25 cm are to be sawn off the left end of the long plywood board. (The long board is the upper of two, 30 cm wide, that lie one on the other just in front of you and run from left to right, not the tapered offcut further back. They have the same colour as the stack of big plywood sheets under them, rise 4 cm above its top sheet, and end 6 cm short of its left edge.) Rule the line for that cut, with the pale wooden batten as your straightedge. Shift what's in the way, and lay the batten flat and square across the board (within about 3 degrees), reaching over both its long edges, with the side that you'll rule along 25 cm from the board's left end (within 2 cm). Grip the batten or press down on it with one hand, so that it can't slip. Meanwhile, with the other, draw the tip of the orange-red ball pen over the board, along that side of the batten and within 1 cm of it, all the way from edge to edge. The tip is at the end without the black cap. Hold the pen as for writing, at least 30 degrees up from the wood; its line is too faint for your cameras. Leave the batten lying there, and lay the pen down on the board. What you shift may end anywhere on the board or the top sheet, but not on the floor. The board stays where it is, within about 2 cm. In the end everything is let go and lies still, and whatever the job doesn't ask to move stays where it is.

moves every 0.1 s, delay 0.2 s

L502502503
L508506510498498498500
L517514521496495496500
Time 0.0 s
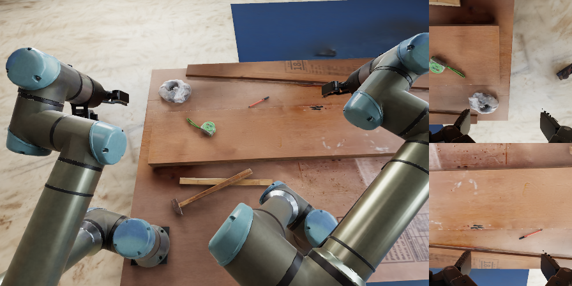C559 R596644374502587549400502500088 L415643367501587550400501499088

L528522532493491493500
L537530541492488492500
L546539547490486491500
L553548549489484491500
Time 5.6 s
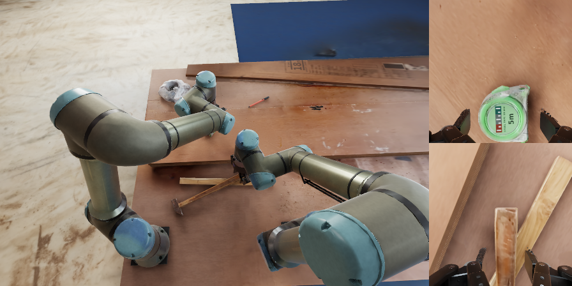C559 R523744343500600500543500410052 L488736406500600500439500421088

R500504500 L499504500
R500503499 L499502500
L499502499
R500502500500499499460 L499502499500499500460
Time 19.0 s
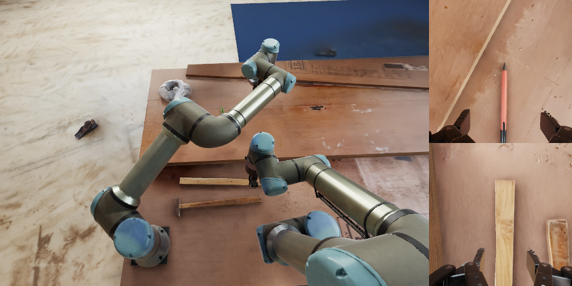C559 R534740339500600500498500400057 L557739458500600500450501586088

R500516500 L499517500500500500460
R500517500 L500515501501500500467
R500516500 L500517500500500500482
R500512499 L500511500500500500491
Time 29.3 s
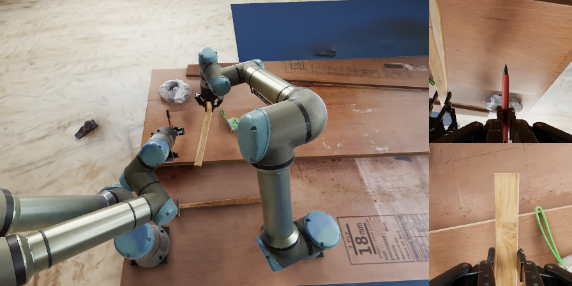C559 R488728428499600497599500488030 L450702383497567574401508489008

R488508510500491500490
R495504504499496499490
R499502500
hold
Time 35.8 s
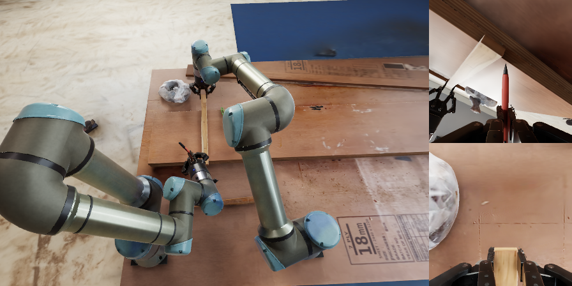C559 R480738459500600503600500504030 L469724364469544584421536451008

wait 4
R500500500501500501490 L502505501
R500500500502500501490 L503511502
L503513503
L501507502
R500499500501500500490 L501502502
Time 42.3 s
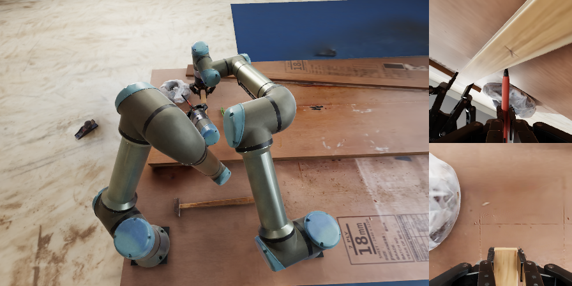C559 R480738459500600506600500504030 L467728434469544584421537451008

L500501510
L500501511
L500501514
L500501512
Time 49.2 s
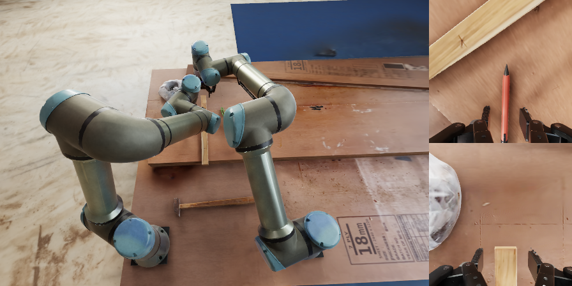C559 R480737459500600506600500504060 L456738418477596514446500416040

R500483500 L501482501
R500483500 L501483501
R500487500 L501487501
R500487501 L500487501500500500520
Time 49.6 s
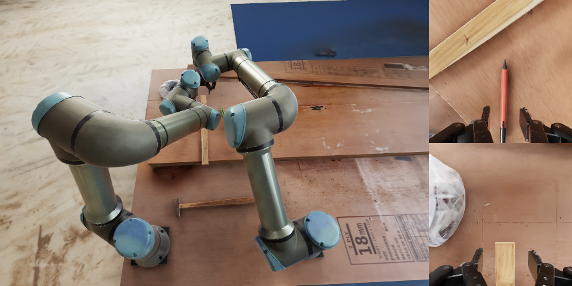C559 R480731459500600506600500504061 L456732418478596514446500416041

R500486500 L500486500500500500520
R500483500 L500483501501500500519
R500486500 L500485500501500500507
R500492500 L501491501
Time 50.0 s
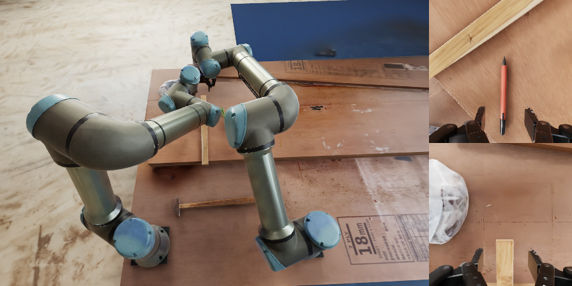C559 R480726459500600506600500504061 L456727418477596514446499416057

R500497500 L501496500
hold
hold
hold
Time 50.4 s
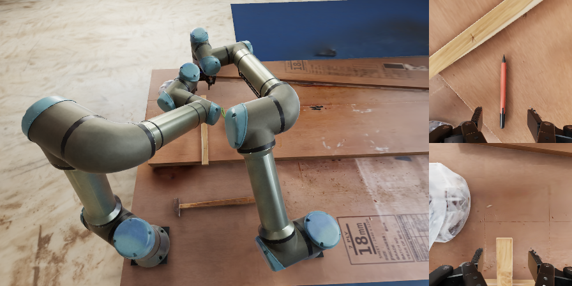C559 R480723459500600506600500504061 L456724418477596515446500416060

hold
hold
hold
hold
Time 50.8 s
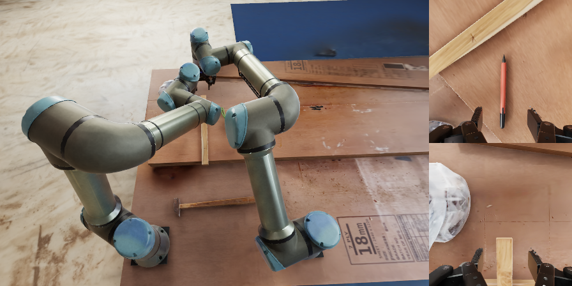C559 R480723459500600506600500504061 L456724418477596515446500416060

hold
hold
hold
hold
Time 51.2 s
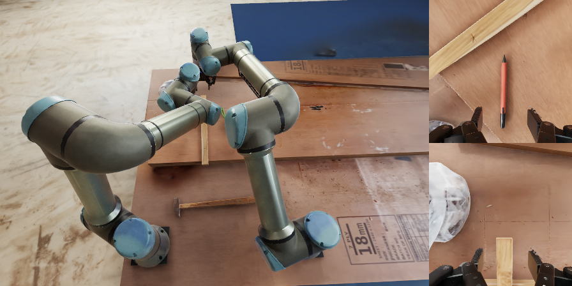C559 R480723459500600506600500504061 L456724418477596515446500416060

hold
hold
hold
hold
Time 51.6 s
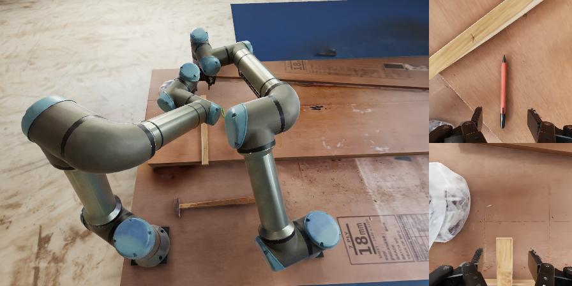C559 R480723459500600506600500504061 L456724418477596515446500416060

done
